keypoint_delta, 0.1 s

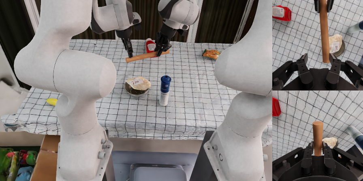R 111 716 1023, -36 92 -12, 36 2 -93, 23. L -40 694 992, 17 98 6, 29 1 -96, 60. Camera 903, 0 70 71, 100 0 0

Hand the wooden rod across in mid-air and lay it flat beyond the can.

R534464485512501464500499509 L474469485495499495493502495
